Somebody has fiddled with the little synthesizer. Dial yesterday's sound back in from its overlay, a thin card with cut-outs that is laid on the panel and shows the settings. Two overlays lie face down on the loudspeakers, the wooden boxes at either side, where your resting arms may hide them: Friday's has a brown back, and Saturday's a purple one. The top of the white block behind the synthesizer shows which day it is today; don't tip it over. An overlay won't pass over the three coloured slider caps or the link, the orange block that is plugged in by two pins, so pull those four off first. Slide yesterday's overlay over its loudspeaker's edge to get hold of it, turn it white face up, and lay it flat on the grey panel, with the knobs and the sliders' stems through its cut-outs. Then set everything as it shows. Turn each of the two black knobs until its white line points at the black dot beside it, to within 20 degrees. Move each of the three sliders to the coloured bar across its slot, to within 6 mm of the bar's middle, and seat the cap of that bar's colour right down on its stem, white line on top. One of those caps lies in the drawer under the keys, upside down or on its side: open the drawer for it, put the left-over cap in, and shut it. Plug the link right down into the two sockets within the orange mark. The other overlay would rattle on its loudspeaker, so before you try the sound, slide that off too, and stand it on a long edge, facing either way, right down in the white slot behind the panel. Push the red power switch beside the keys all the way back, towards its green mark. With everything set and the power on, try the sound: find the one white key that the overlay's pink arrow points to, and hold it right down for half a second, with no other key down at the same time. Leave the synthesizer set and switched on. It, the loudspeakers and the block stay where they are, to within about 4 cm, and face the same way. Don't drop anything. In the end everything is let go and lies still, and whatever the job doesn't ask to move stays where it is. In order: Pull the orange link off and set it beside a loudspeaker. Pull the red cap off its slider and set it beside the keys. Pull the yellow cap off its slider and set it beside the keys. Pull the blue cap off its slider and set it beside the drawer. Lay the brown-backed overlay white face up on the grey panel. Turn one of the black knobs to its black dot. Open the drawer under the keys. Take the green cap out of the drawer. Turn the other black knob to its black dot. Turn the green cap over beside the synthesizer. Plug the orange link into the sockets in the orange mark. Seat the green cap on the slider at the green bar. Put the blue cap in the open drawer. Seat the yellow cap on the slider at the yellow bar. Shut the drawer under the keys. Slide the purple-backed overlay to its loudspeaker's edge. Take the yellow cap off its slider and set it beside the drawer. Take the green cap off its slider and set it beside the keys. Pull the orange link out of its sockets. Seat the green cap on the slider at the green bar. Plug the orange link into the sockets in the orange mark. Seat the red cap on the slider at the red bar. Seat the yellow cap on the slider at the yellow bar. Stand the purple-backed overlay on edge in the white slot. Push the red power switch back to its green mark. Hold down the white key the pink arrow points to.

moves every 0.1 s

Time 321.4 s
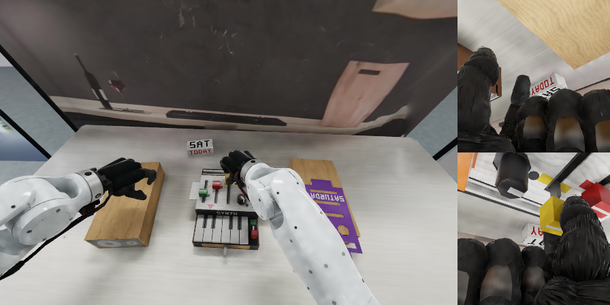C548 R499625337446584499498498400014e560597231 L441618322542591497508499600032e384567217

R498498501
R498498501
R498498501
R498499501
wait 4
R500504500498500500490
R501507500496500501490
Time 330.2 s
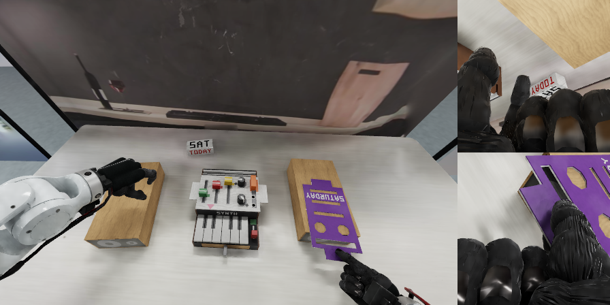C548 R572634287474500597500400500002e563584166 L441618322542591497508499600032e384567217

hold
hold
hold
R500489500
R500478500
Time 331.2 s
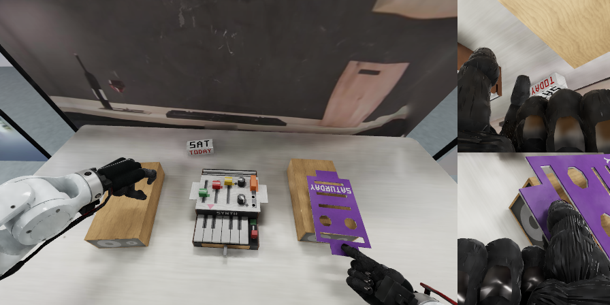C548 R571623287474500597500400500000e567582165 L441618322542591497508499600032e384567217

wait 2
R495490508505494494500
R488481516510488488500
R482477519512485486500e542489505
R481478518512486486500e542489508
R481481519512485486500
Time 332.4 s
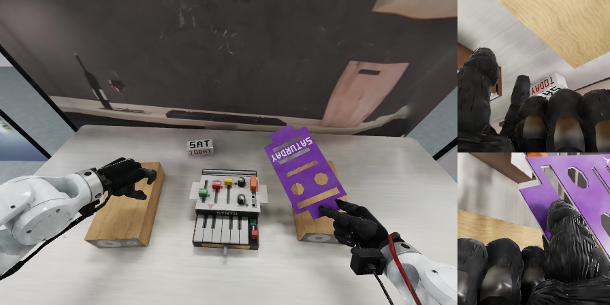C548 R557606307431488571466419453000e594578179 L441618322542591497508499600032e384567217

R479493525512486487500
R479495526512486486500
R478497527512485486500
R478498527512485486500
R479499527512486486500
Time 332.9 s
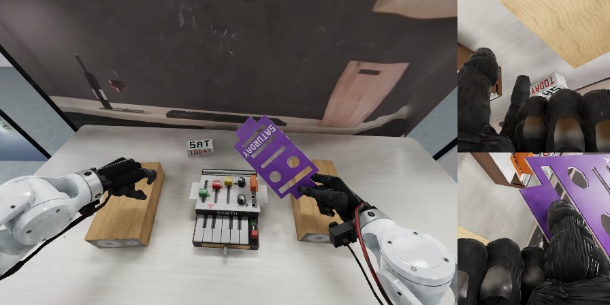C548 R546605319413494549463442428000e602579197 L441618322542591497508499600032e384567217

R479499528512486486500
R479498528512486486500
R479497528512486486500
R478498528512486487500
R479498529513486487500
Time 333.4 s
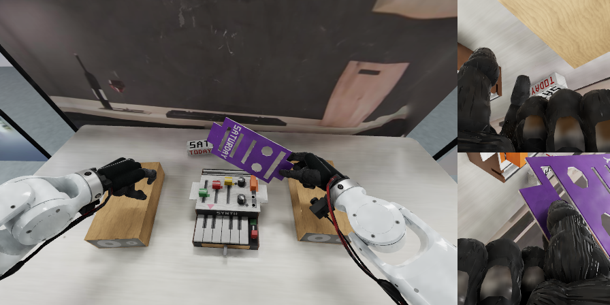C548 R535605332404510525473468409000e602580216 L441618322542591497508499600032e384567217

R479498528513487486500
R479498528512487486500
R480506526511487487500
R483513526511487488500
R489526519509490490500
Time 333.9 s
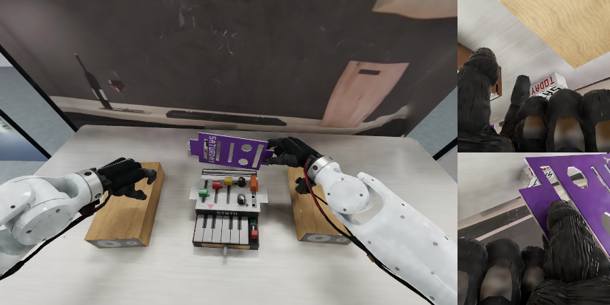C548 R526609345405529507491494401000e597581232 L441618322542591497508499600032e384567217

R494533514507492492500
R497524507503496496500
R499507504
R499499501
hold
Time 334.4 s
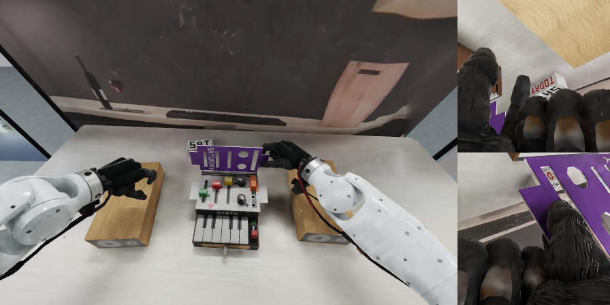C548 R525616347406534504496499400000e594582237 L441618322542591497508499600032e384567217

hold
R501505501498501501500
R503510502496502501500
R502512501497501501500
R500511501
R498509501499500498500
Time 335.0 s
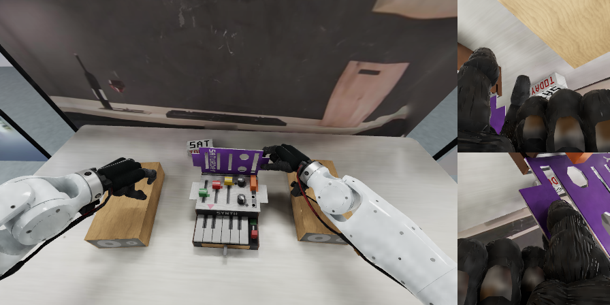C548 R526621348406533504494495400000e592583237 L441618322542591497508499600032e384567217

R498508501499500496500
R497506500500500496500
R497507500
R498507500
R499507500
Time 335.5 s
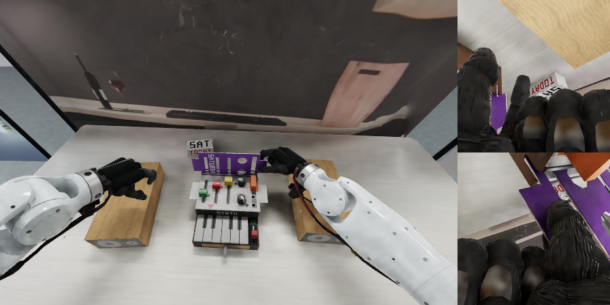C548 R525624348407537504494495400000e591583238 L441618322542591497508499600032e384567217

R500503500
hold
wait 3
R499501500500500499524
R499501500500500499524
R499500500500500500514
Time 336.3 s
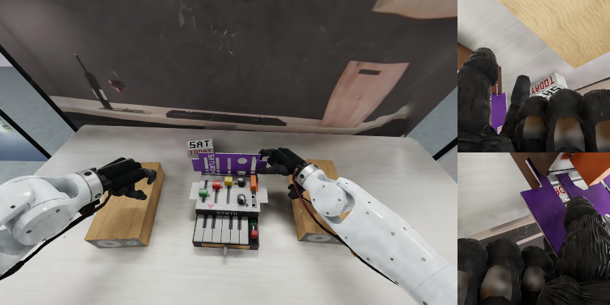C548 R525625348408538504494495400019e591583238 L441618322542591497508499600032e384567217

hold
hold
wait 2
R515493497
R529486494
R531486479502496496500
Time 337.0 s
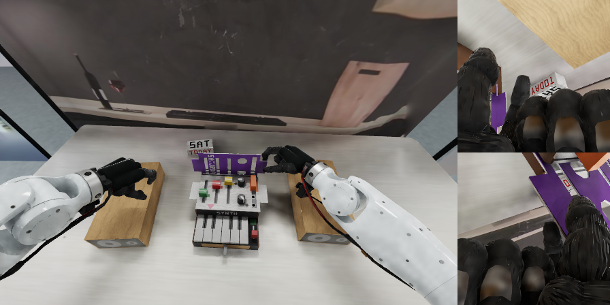C548 R531621346408538503495496400020e595581236 L441618322542591497508499600032e384567217

R521489465504492493500
R506500462507486489496
R496509466509482486500
R491512468509481485500
R491512470510482485500
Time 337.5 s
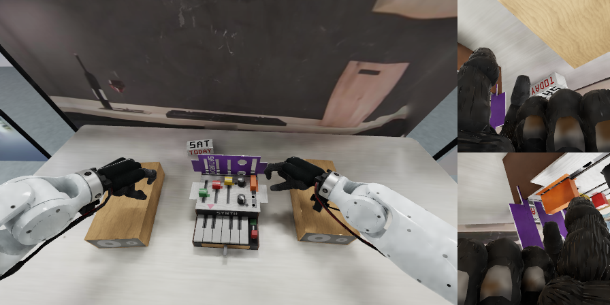C548 R532622329420558486524509403020e605575230 L441618322542591497508499600032e384567217

R491510471510482486500
R491510470509481486500
R491510471510481486493
R490509471510481486493
R490510470510481486500
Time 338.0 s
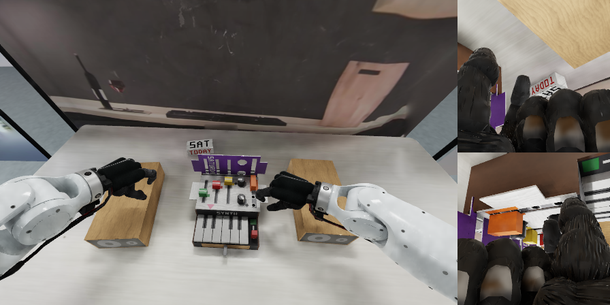C548 R527628313446580476558516420013e608572230 L441618322542591497508499600032e384567217

R490509471510481486500
R490509470509481486500
R489509470510481486500
R489509470510481486495
R489509469509481486495
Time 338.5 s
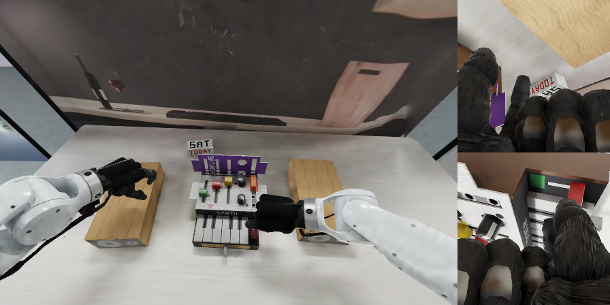C548 R522633300474594478583510445007e609569230 L441618322542591497508499600032e384567217

R490509470510481486495
R489510470510481486500
R493506481505489492500
R497500493501497498500
hold
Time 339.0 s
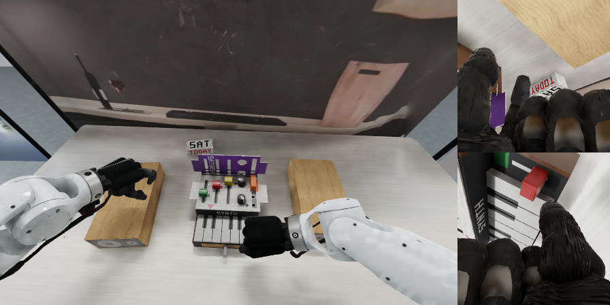C548 R518636289495599487594500467000e609569231 L441618322542591497508499600032e384567217

hold
hold
hold
hold
hold
R500511505
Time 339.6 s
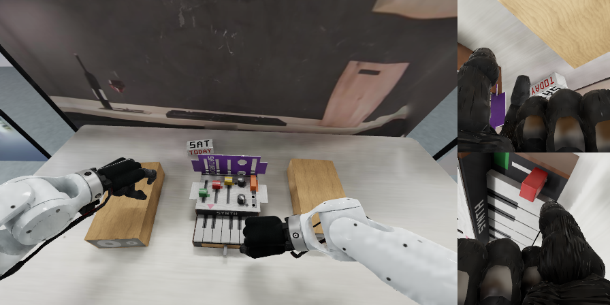C548 R518637290496599487594499467000e609569231 L441618322542591497508499600032e384567217

R499521509500501500500
R499516513
R499506515
R500501519
R500500519
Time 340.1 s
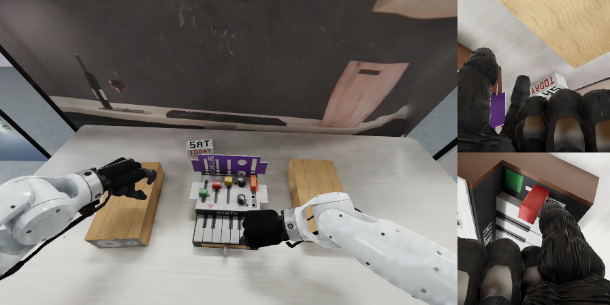C548 R519641296496599486594499466000e605572235 L441618322542591497508499600032e384567216

R500500512
R499500505
R499499504
R500499504
R500499504
R500499504
R500499504
R500499504
R500499504
R500499504
R500499504
R500499504
R500499504
R500478497501502501500 L517506488500500497500
R501457490 L534513476499500495500
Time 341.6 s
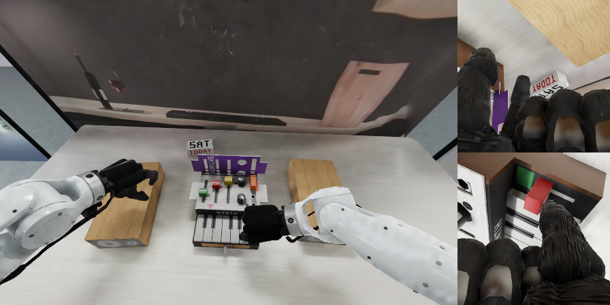C548 R518639297495599486594499465000e605571235 L443618321543590499507498600032e385567216

R511461497499508502514 L545519468497501494506
R521478508497515503507 L545519468497501493506
R527490514497519503506 L545518468497500493505
R526494514497519504500 L544519467497500493500
R525496513496518504507 L545518467497501493500
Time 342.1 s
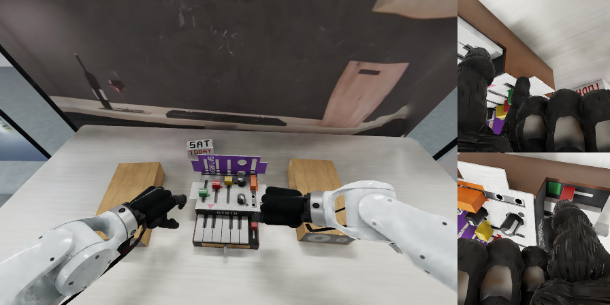C548 R528625303484598485579504439007e613565228 L466627305554584495507501600037e391576210

R526496514496518504507 L544519468497501493500
R526495514496518504508 L545518468497500493505
R526496514496518503506 L544518468496500493505
R526496514497518503508 L528510479498501496500
R525495514497518504506e507489494 L509504492
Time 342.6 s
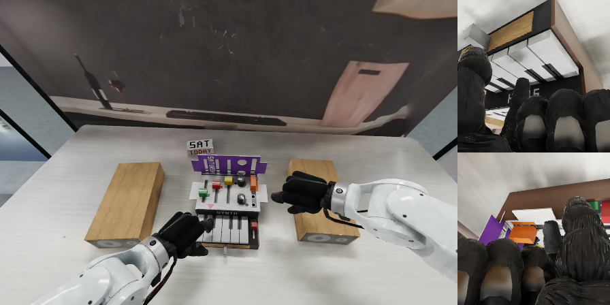C548 R540622311473595487557505418017e616561224 L484634292561579491509504600041e398582205

R525495514496518504508e506490495
R525496514496518503507
R525495515497518503508
R526496514497518503506
R526495515496518504508
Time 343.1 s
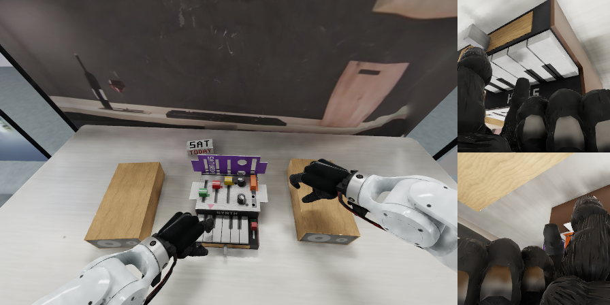C548 R552619320462592493526503403027e618558222 L484634292561579492509504600041e398582205

R525495515496518504507
R515497509498511502500
R505501501
R500503498
R500502498
R500502498
R500502498
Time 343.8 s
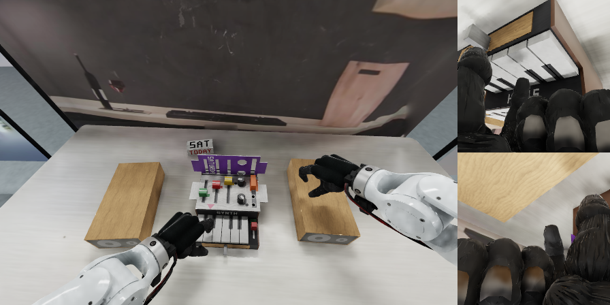C548 R558617324458591496509500400032e618558221 L484634292561579492508504600041e398582205

hold
hold
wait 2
L501511500
L501522501
L500524498
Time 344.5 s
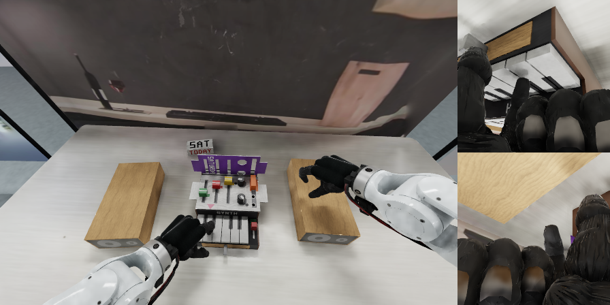C548 R559618323458591496509500400032e619557221 L484640293561579492508504600041e400583205

L499519498
L499510498
L498507497
L498507497
L498507497
L498506497
L498506497
L498507497
L498506497
L498506497
L498507497
L498506497
L498506497
L498506497
L498506497
L498507497
L498507497
L498506497
L498490498
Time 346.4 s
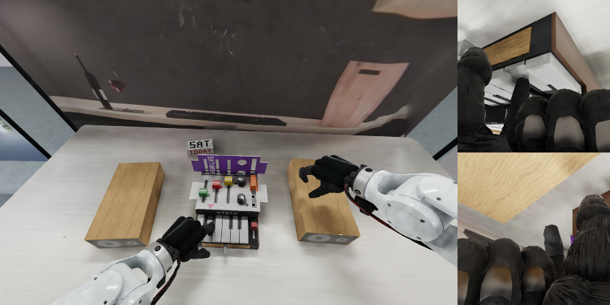C548 R559618323458591496509500400032e619557221 L484641293561579493508503600041e400583205

L498473500
L484467513500500502500
L470471524502500504500
L458477532504500506500
L457480533504500507500
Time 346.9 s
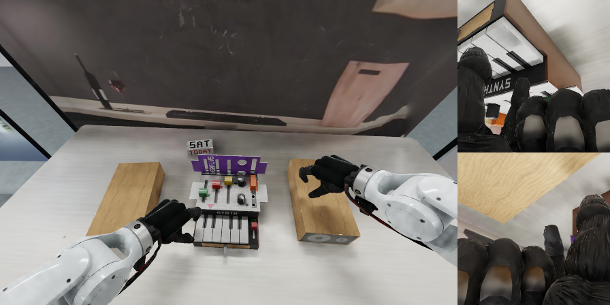C548 R559618323458591496509500400032e619557221 L473629300556582492509503600041e393578208

L454482533503499507496
L455482533503500507500
L454482534503500507500
L454481534503499507500
L454481533503499507500
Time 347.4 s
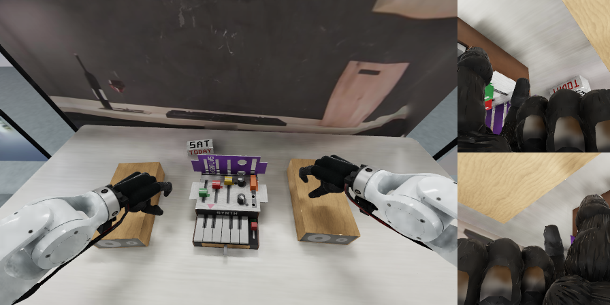C548 R559618323458591496509500400032e619557221 L453622314548588495508501600041e387571213

L455481533503499507500
L472488521502499504500
L489494509
L499498501
L499498501
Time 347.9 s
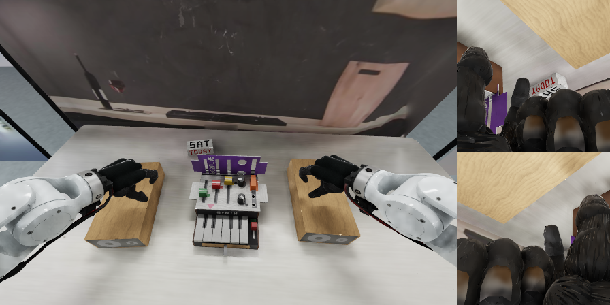C548 R559618323458591496509500400032e619557221 L442618322542590497508499600041e385567216

L500498501
L500498501
L500498501
L500499501
hold
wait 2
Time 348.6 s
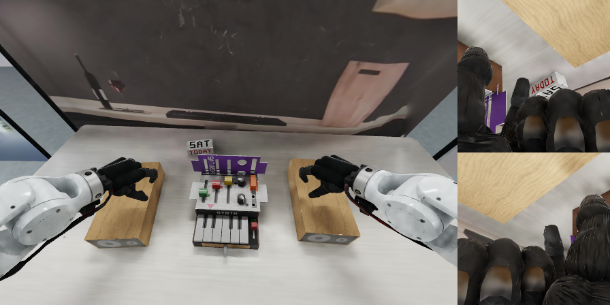C548 R559618323458591496509500400032e619557221 L441617322542590498508499600041e385567216

hold
hold
hold
hold
hold
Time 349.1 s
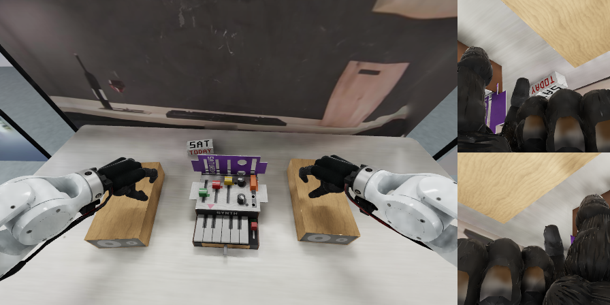C548 R559618323458591496509500400032e619557221 L441617322542591498508499600041e385567216

hold
hold
hold
hold
hold
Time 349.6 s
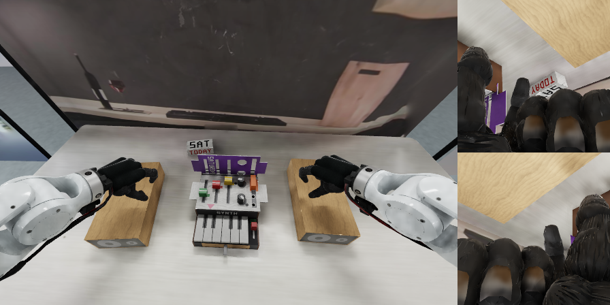C548 R559618323458591496509500400032e619557221 L441617322542590498508499600041e385567216

done
